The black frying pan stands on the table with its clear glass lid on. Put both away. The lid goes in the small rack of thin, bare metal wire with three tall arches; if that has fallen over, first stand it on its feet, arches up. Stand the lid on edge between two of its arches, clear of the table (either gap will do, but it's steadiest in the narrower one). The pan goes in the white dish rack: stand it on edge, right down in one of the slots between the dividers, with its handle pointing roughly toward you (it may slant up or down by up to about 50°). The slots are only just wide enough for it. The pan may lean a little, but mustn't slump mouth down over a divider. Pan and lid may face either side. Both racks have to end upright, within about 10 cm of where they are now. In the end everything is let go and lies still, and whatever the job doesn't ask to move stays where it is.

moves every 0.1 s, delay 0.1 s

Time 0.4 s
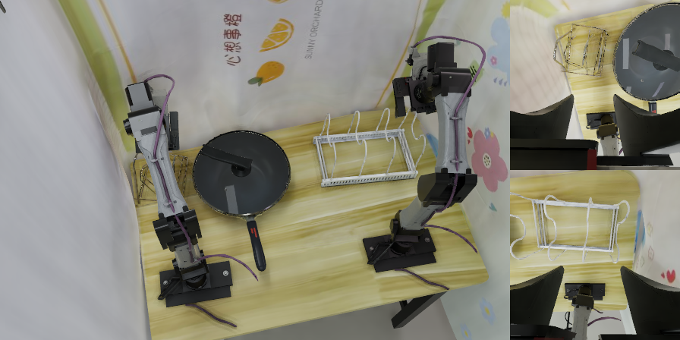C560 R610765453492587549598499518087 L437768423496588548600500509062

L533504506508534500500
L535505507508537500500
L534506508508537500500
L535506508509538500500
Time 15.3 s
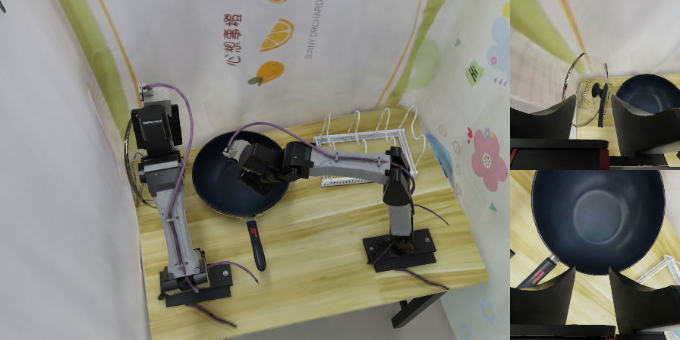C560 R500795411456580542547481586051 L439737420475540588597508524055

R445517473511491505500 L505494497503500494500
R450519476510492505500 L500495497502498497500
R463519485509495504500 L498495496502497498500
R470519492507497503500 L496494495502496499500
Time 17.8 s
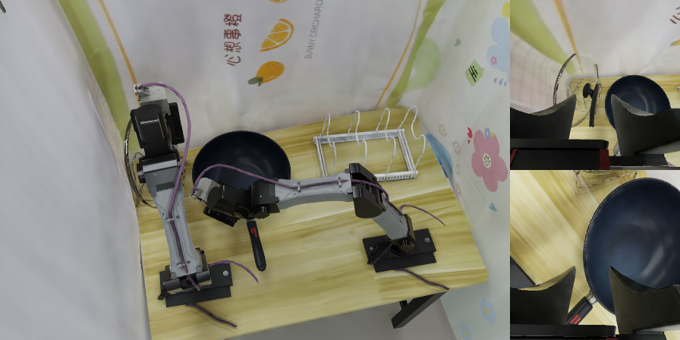C560 R477810399446571545537472588051 L442737420480540589598500522055

L496495495502496500500
L495495495502496500500
L495495495502496500500
L495495495502496500500
R497509502 L496495495502496500500
R493516505 L496495495502496500500
R492525507500499498500 L496495495502497500500
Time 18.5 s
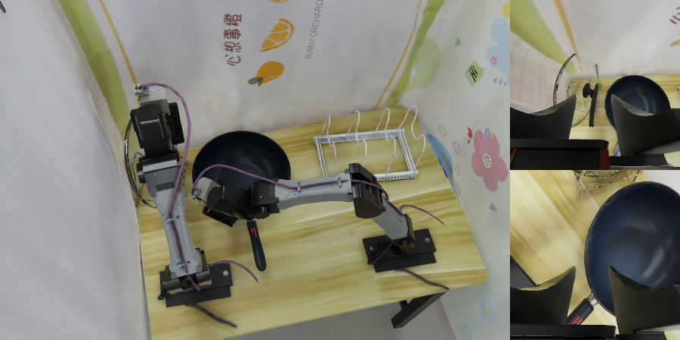C560 R475809399445570545538472588051 L442737420480540589598500522055

R493531508500499496500 L496495496502497500500
R496538509500499496500 L496495495502497500500
R498543508499499497500 L496495496502497500500
R502538509499500496500 L496495496502497500500
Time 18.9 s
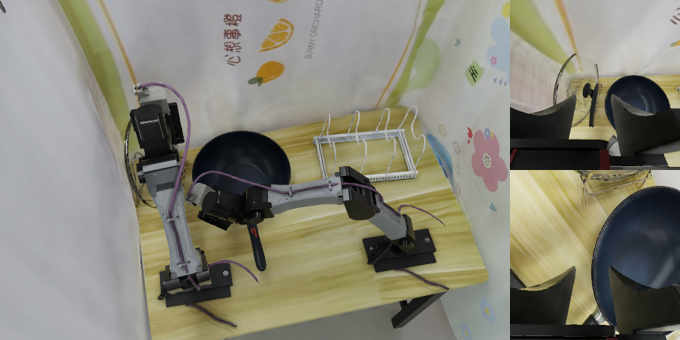C560 R471817399443568545536472589051 L442737420480540589598500522055

R504531510498500495500 L497495496502497500500
R504519509498500496500 L497495496502497500500
R504511507498500497500 L497495496502497500500
R504509506498500498460 L496495496502497500500
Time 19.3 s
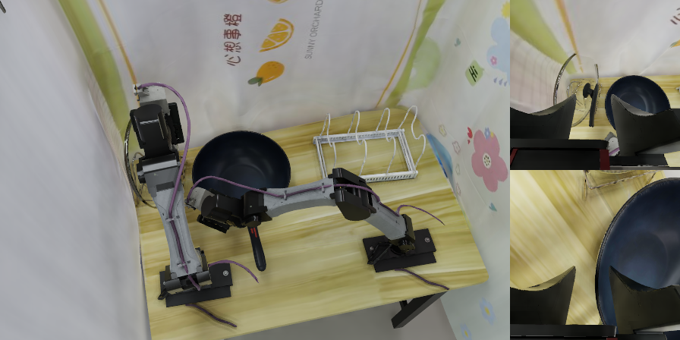C560 R470823400444569545536471589051 L442737420480540589598500522055

R504509505498500498460 L497495496502497500500
R504509505498500498467 L497495496501497500500
R504510502497500498489 L497495496501497500500
R504509500497500498493 L497495496
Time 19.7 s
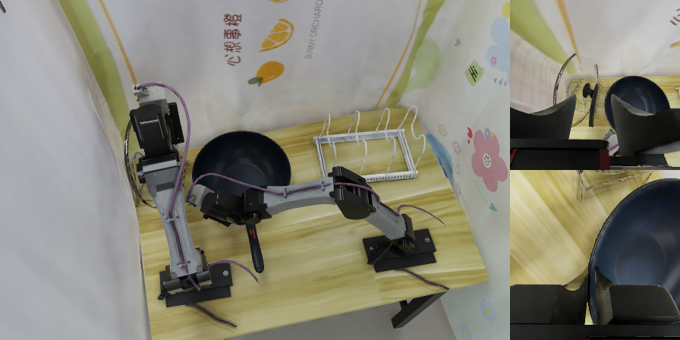C560 R470823402444569546536471588008 L442736420480540589597499522055

R505508500498500498494 L497498497
R505508500498500498494 L497499497
R505508501 L497498497
R506491507497501501494 L497499497
R506473514495501504494 L497499497
R508452518488501509494 L497498497
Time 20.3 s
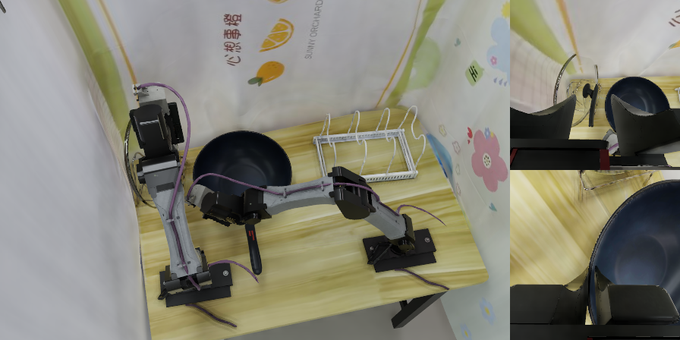C560 R470823402444569545536471589007 L442736420480540590597499522055

R510432521481500514494 L497499497
R513413525477502519494 L497498497
R511398526473503525494 L497498497
R512387523470504528494 L497498497
